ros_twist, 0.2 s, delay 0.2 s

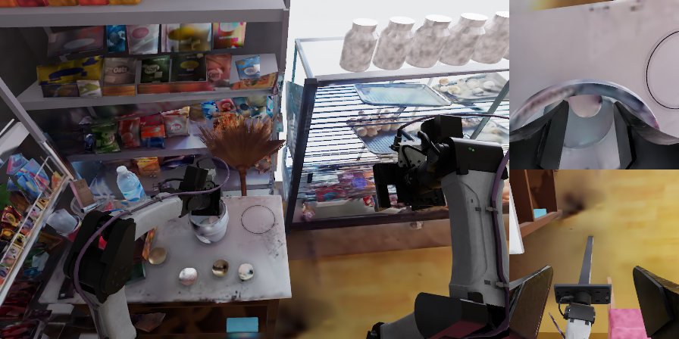R 270 -356 304, 45 1 -89, 0 -100 -1, 87. L 436 139 69, 59 -23 -77, -16 -97 17, 49. Camera -106 -11 825, 70 0 -71, -2 -100 -1

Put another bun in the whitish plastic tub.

right_twist: {linear: {x: 0.000, y: 0.000, z: 0.000}, angular: {x: 0.00, y: 0.00, z: 0.00}}
right_gripper: {position: 0.087}
left_twist: {linear: {x: -0.047, y: -0.027, z: 0.182}, angular: {x: 0.10, y: 0.04, z: -0.18}}
left_gripper: {position: 0.051}
